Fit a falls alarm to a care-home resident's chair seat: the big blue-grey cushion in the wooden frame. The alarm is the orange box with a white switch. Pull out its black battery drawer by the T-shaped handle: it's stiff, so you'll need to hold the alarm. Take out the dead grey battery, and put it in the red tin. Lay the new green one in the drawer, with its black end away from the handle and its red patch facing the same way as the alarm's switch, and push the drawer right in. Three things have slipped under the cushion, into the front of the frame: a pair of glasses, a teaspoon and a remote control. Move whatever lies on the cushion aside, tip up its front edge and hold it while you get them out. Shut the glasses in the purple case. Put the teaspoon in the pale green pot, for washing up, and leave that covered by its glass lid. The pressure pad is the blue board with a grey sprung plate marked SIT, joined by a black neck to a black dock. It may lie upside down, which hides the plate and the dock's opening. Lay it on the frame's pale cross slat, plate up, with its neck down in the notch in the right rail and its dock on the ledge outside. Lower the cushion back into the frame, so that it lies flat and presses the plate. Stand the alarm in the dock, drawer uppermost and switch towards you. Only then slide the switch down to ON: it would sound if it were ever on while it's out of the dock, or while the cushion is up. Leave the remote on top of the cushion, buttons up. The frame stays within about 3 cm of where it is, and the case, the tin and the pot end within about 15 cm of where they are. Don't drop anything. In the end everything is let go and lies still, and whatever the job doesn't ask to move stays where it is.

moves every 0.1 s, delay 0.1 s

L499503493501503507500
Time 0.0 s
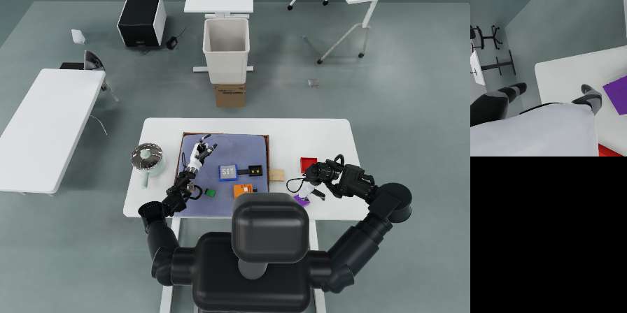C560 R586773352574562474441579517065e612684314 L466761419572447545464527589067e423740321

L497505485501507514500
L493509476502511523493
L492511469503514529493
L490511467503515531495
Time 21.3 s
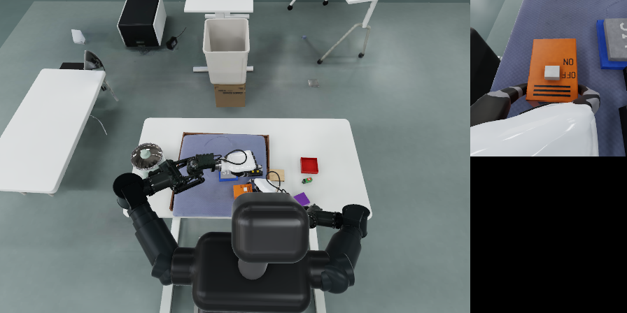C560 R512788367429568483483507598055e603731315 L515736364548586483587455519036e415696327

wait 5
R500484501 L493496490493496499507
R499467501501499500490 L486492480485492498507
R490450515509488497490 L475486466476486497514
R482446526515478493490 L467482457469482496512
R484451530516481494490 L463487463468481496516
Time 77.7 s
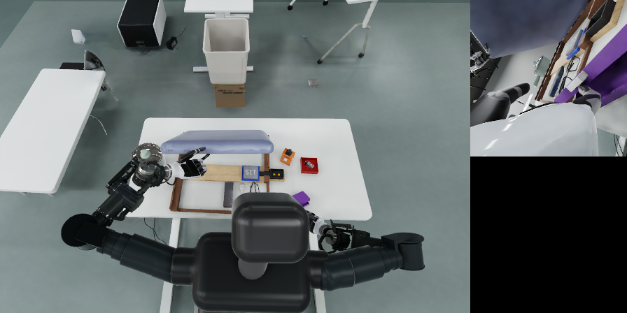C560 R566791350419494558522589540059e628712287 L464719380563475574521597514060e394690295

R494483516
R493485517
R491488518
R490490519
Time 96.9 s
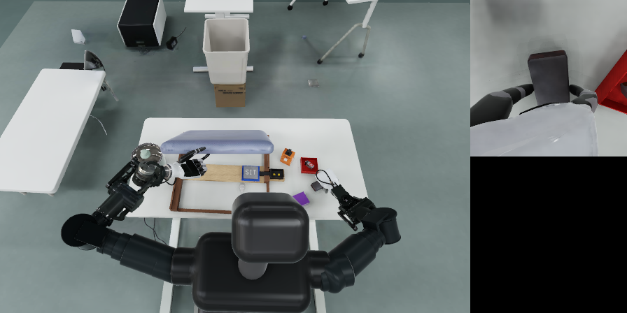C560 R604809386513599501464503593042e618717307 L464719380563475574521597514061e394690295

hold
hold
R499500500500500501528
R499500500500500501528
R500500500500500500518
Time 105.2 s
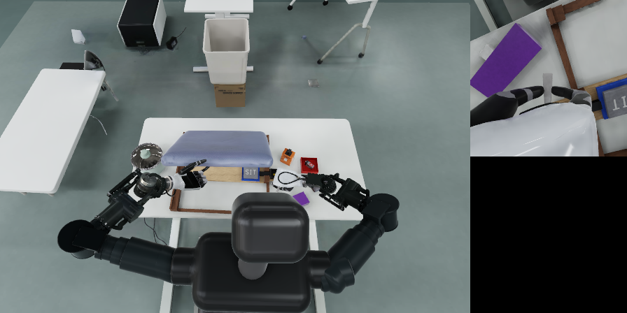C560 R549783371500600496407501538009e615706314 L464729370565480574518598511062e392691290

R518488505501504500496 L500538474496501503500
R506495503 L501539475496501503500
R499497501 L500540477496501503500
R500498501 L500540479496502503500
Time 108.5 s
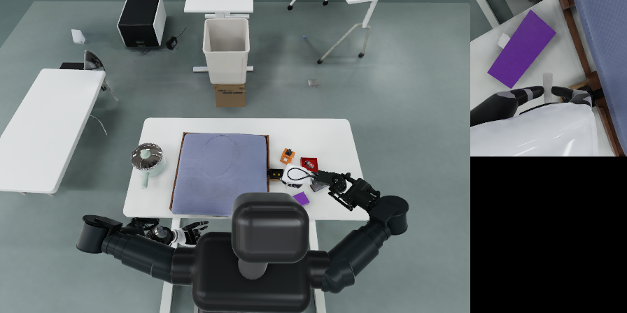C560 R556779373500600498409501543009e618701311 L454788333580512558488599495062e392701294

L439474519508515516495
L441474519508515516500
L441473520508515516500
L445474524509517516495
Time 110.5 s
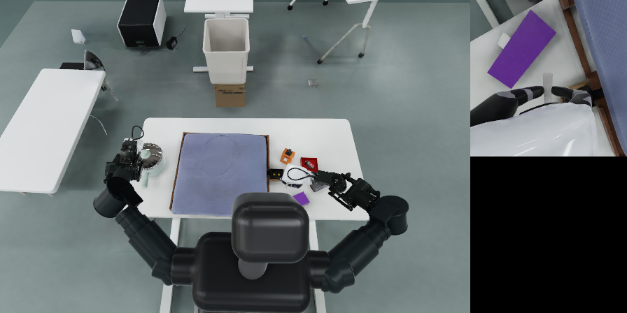C560 R556779373500600498409501543009e618701311 L392761405494600496497504600056e410687320

L501516527505514515500
L499507514503507508500
L499503503
L498499501
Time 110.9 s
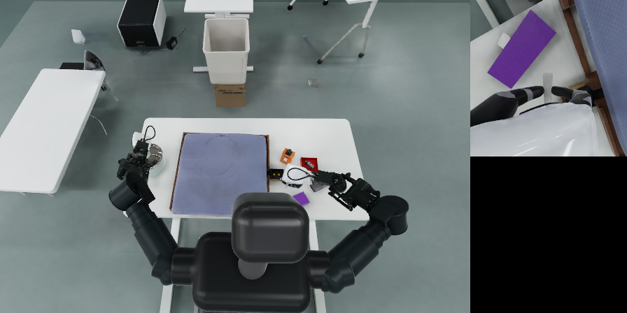C560 R556779373500600498409501543009e618701311 L393767414476597504514499599056e415695327

hold
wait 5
L498509500
L497517500
L498523499
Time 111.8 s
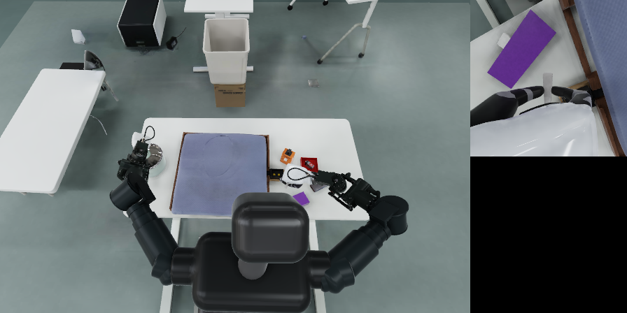C560 R556779373500600498409501543009e618701311 L392769414476597505513498599056e416697328

L498522500
L499514500500500499460
L500505500500500499460
L500500500500500500477
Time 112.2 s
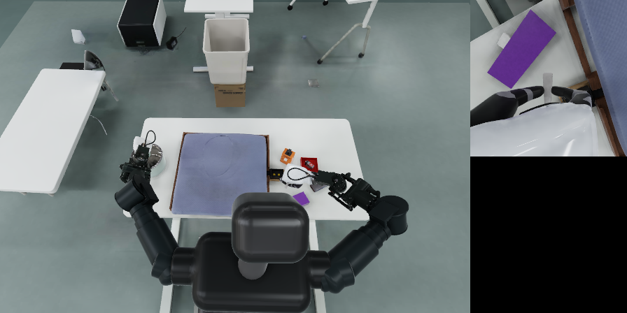C560 R556779373500600498409501543009e618701311 L391776414476597505514498599029e416702329

L501500500500500500476
L501500500500500500476
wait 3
L500485501
L500470501
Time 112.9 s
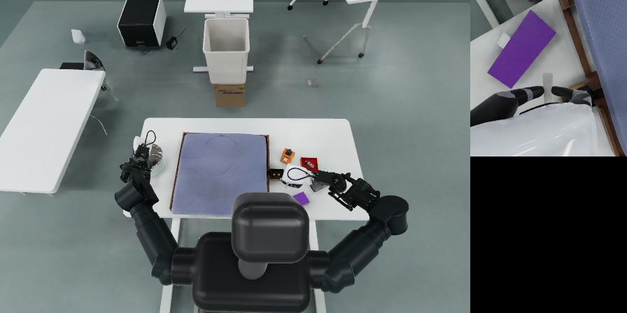C560 R556779373500600498409501543009e618701311 L392776414476597504514499599029e416701329

L510469499501503500490
L523479496501506500490
L542492492501510500490
L554500490501513500490
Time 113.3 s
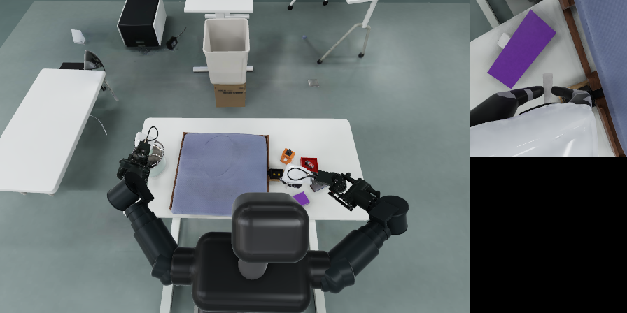C560 R556779373500600498409501543009e618701311 L401766412476597507522498597029e416691326

L560506487499514499490
L559505488500514500490
L561505489500515500490
L561506488500515500490
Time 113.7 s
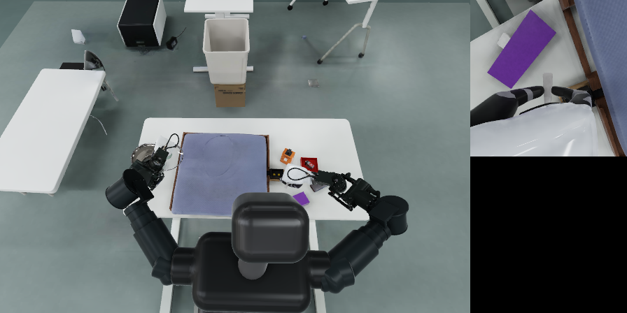C560 R556779373500600498409501543009e618701311 L423769407478597511540499592029e418686326

L560506488500515500490
L560506488500515499490
L546508492500511499490
L531512495500507500490
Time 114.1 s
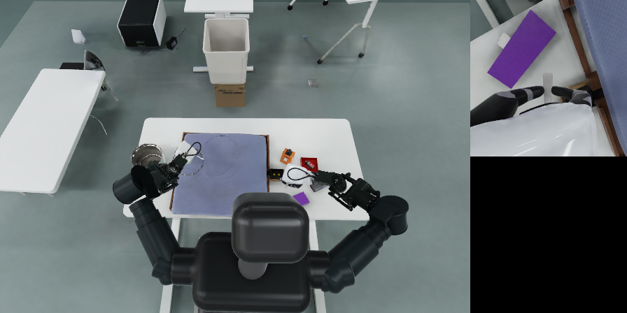C560 R556779373500600498409501543009e618701311 L446772401481597515558499582029e423685329

L514517498500503500490
L505520499e500516506
L499511501
L499503501
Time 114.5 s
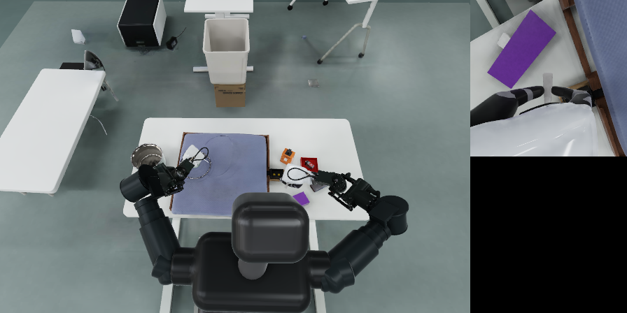C560 R556779373500600498409501543009e618701311 L451778400482597516562499579029e425688332

L499498502
L499499501
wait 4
R491492498494503504496 L500499501501500500529
R483484497488506509496 L500499501500500500529
R470472496480508514496 L500501499500500500518
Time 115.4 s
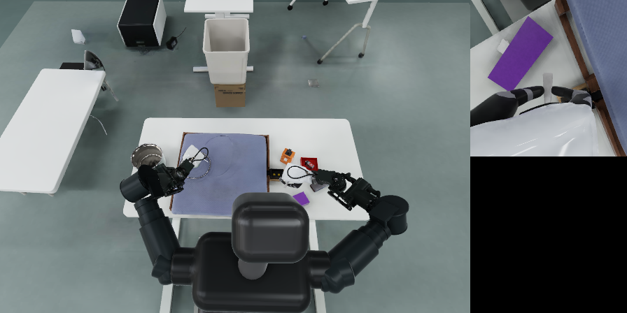C560 R553776372493599489412499547009e617701311 L451778400482597516561498579045e425689332

R462465495474511518496 L500501499500500501505
R460463496473512519496 L501490498
R463466495472511519496 L503479497
R468471497473510520496 L509475490496496495500
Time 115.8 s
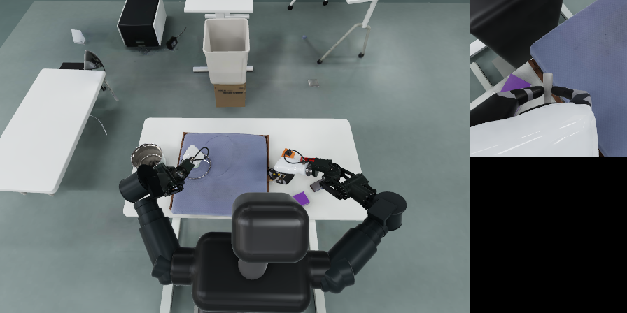C560 R538762370465584458421497561009e615701314 L452776400481597516561499579047e424687331

R472476499473509521496 L514478481491493491500
R478484500472507521496 L523487469483487485496
R482487501472505522496 L529495459477482479500
R486492503472505524496 L531498456475481477494
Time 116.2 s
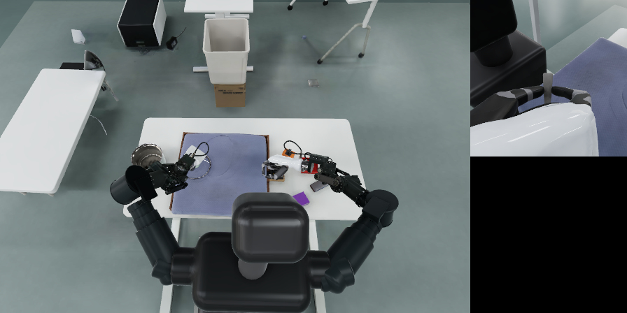C560 R527751369436545437430501571009e612706317 L459768390498600495548506588047e421680326

R489496504473504525496 L529499458475481478494
R490499504473504525496e485542501 L526498462475481478494
R490498504473504525496e485544497 L523499464475480478500
R491505501471503525496 L519499469475479478500
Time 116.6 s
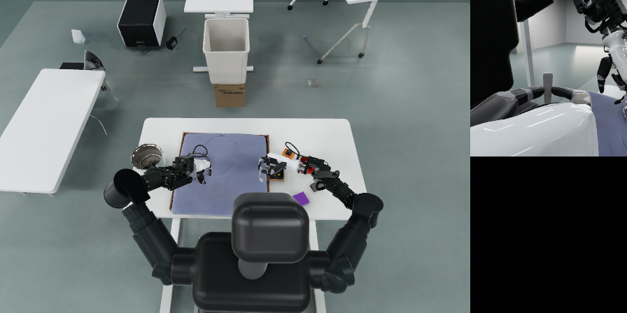C560 R522744372425493435434503575009e606719319 L470766375537585463526528592040e417680323

R490502503471503526496 L516499471474480478500
R489499503472503525496 L511498476475480479500
R489498503473503525496 L509498479475479479500
R491499501479502520496e489526489 L509498480474479479500
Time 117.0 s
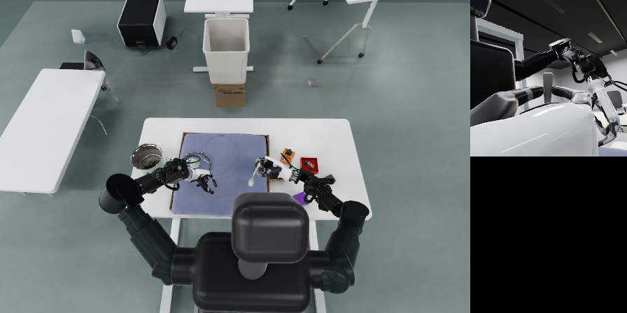C560 R519742375434441453436510576009e600732317 L475765365573550454513556582039e412685321

R491500498484501515496e492521489 L508498480474479479500
R495503497491500508496 L508498482475479479500
R498502497 L509499482474480478500
L514497486475481476500
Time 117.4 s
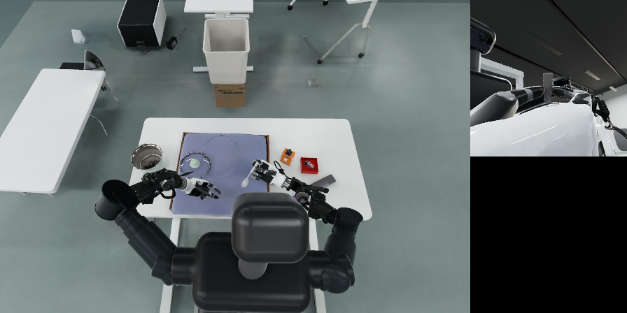C560 R517741375446423467436513575009e597738314 L477765359595506470514579559039e407692319

L516496492476480476500
L522494500478481474500
L529493504479482472500
L533492511480482471500
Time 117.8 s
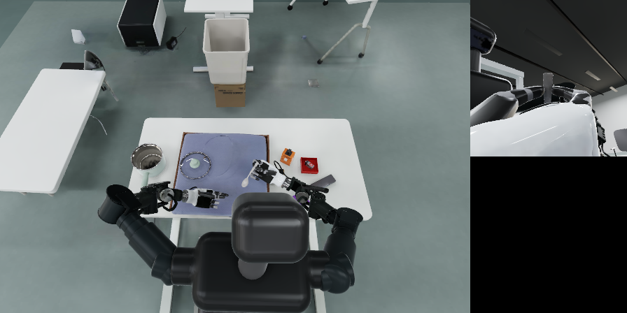C560 R517741375446423467435513575009e597739314 L484764357593463504533587537039e406702319

L536491514481482471500
L530493511486487477500
L523495506490491482500
L512498504495495491500e504518499
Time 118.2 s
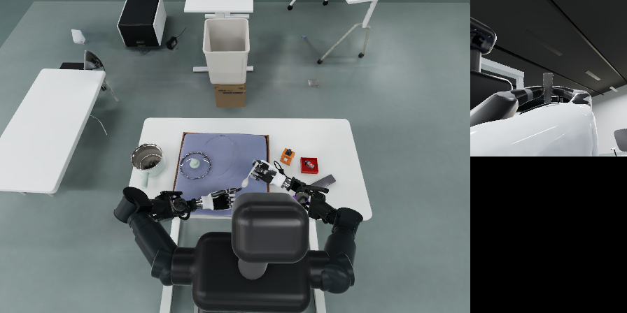C560 R517741375446423467435513575009e597739314 L497762362566435537559576528039e411716323

L505501499e499507497
hold
hold
hold
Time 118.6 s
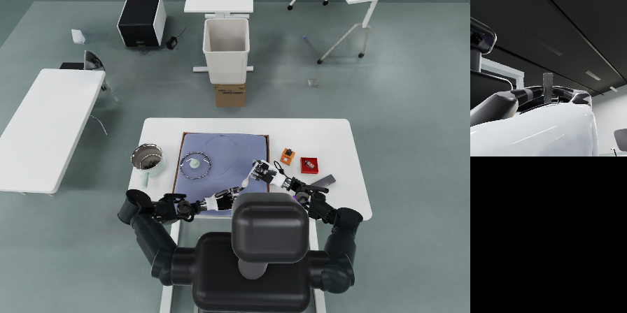C560 R517741375446423467435513575009e597739314 L498762362565434538560575528039e412719324

L505494503
L511488506
L515483507
L516484506
L511490503500500500464
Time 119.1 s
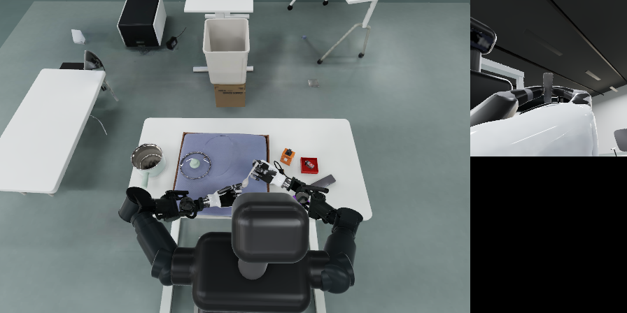C560 R517741375446423467435513575009e597739314 L502758365565435539559576528039e413717325

L505496500500500500464
hold
hold
hold
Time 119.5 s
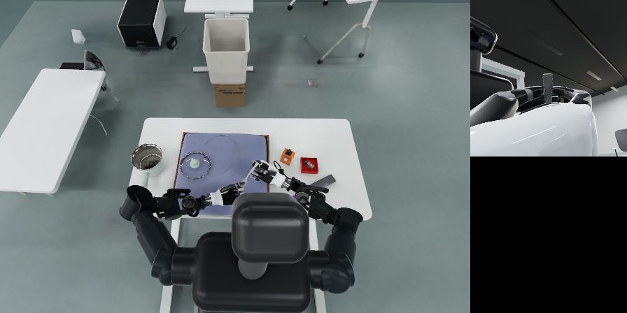C560 R516741375446423467435513575009e597739314 L504756366565435539559576528000e414716326

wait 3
R500500501500501500522
R500500501500501500522
R500500500500500500512
hold
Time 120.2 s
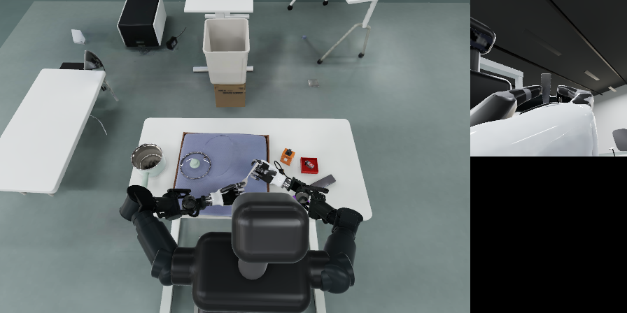C560 R517741376446423467436513576020e597739314 L504756365565435539559576528000e414716326

R503504501
R507509504
R511518507 L487501505502500507500
R514523509 L474502510504500513500
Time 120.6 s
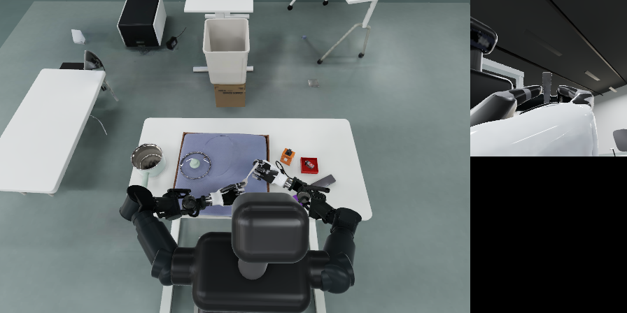C560 R521745377446423467436513576021e595740315 L502756365568437538557578528000e412713324

R507514506 L455502519507499522500
R499504501 L443502523508500529500
R497499498 L436499528510499531500
L437499528510499531500
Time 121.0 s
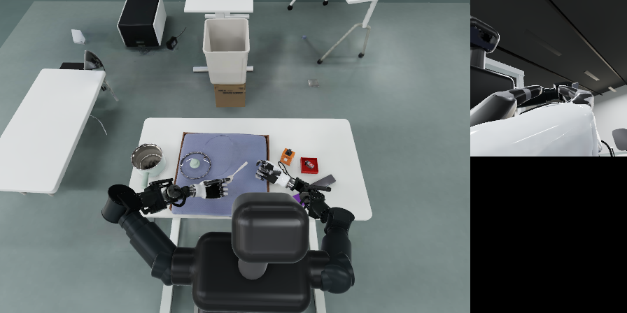C560 R523748379446423467436513576021e591741315 L482756373588464531524590536000e405699318

L437499528510499531500
R499501500 L438499527510499530500
L438500527510499530500
L439500527510499530500
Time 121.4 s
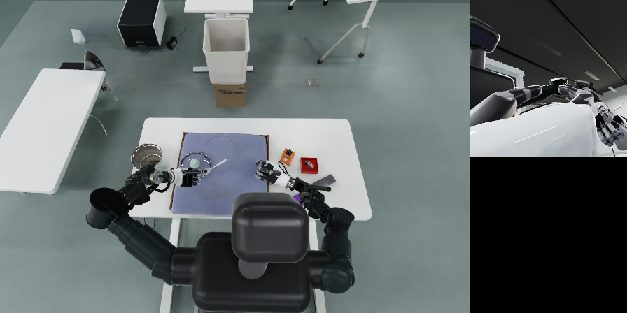C560 R522748379446423467436513576021e591741315 L460755382596498528488587547000e402689312

L439500526510499530500
L440500525509500530500
Re500504496 L440501525509500530500
Re500504496 L441501526509500531500
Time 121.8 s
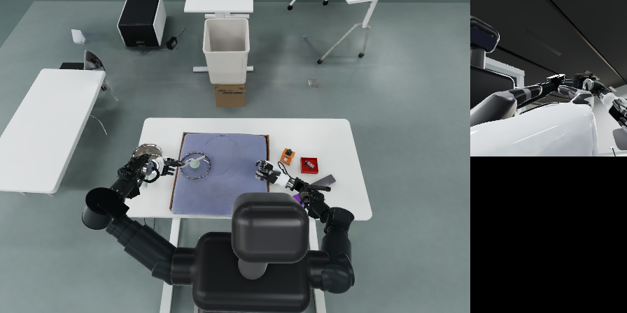C560 R522748379446423467436513575021e591741315 L436754391588537530452566558000e403684310

R500503499 L441502525509500530500
L442502524510500530500
R501499501 L441503523509500531500
L442503523509500530500
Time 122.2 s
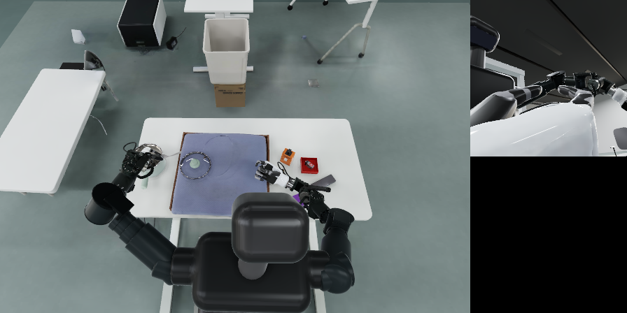C560 R522748379446423467435513575021e591742315 L413755401563568537430529565000e406683314

L441505523509500530500
R500500500 L440507522508500531500
L455516517506501524500
L468525512504501517500
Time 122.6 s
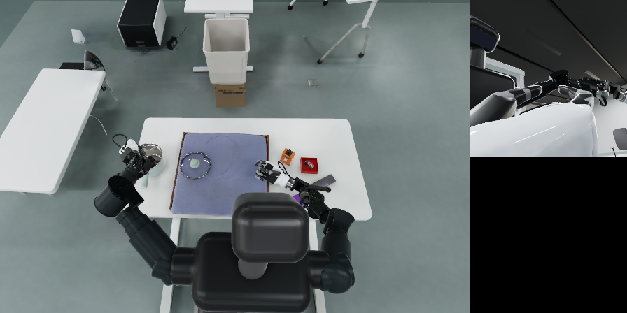C560 R522748379446423467436513575021e591742315 L391757410529583547426489566000e410687320

L483528505501500508500
L495526500
L500514500
L499504500
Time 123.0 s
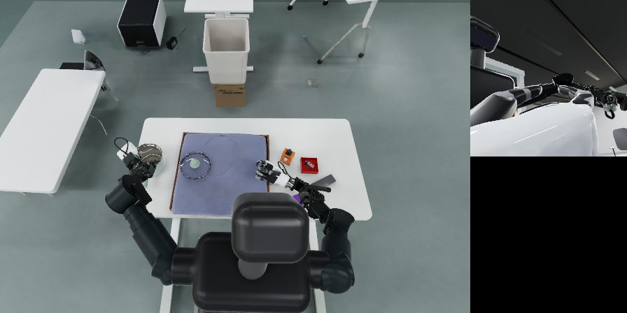C560 R522748379446423467436513575021e591742315 L385767412520585548428480566000e413695325

hold
hold
hold
L499513501
L499526500
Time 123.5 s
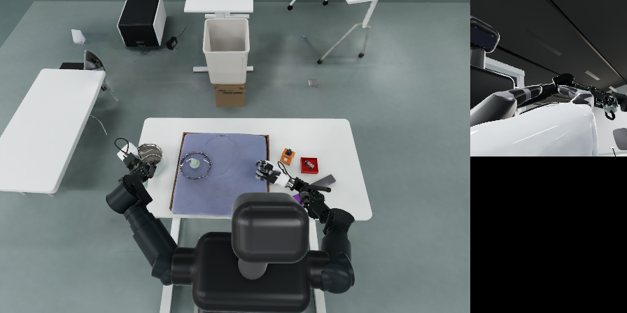C560 R522748379446423467436513575021e591742315 L385769412520585549428479566000e413699326

L501534499
L501533500
L501528500
L500523499
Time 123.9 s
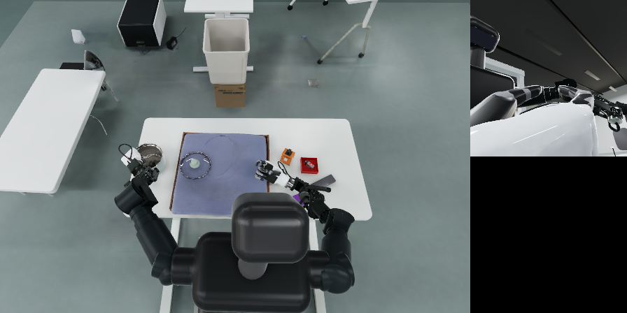C560 R522748379446423467436513575021e591742315 L385781412520585549428479566000e415707328

L500512500500500500525
L501505500500500500525
L500500500500500500514
hold
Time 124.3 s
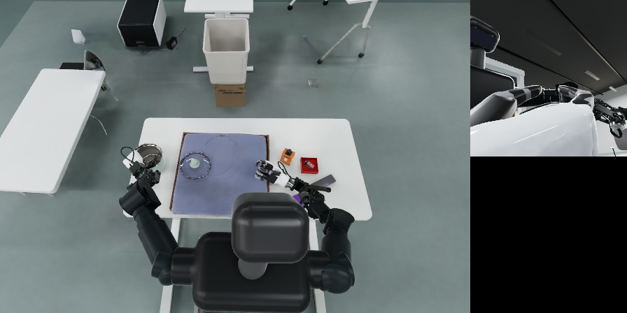C560 R522748379446423467436513575021e591742315 L385785412520585549428479566018e416711329

L500497500
L500494500
L500476500
L499461499
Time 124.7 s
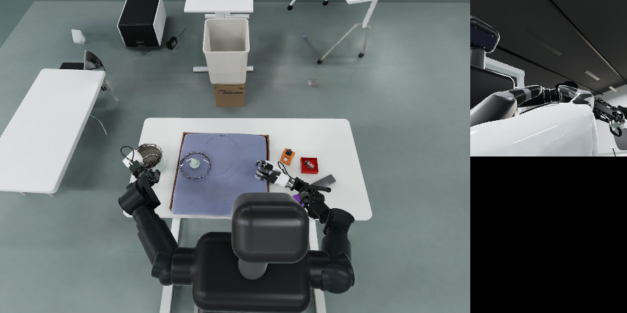C560 R522748379446423467436513575021e591742315 L386782412521585548428480567019e416707328

L500454501501501502500
L504457500500502502500
L526475496498515509508
L546492493495526516508
